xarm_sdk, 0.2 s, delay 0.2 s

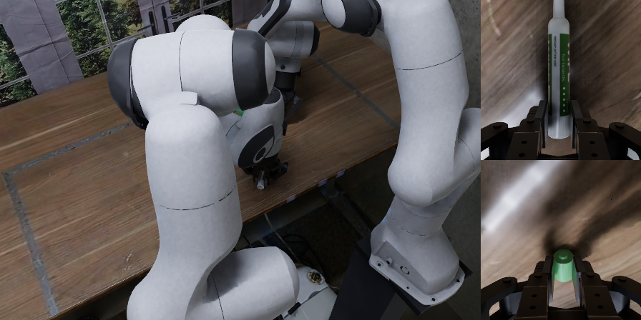R 491 -243 24, -32 34 -89, -73 -69 0, 15. L 341 -87 25, 6 -7 -100, -73 -68 0, 17. Camera -271 384 1019, 54 -35 -77, -55 -84 0
right.set_servo_cartesian([490.6, -242.5, 24.5, -179.7, 27.7, -46.6])
right.set_gripper_position(152)
left.set_servo_cartesian([341.0, -86.9, 24.7, 180.0, -5.2, -47.1])
left.set_gripper_position(169)

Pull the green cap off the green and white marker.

right.set_servo_cartesian([488.2, -242.4, 24.4, -179.9, 27.9, -46.6])
right.set_gripper_position(400)
left.set_servo_cartesian([339.9, -85.7, 24.1, 179.8, -4.9, -47.1])
left.set_gripper_position(399)
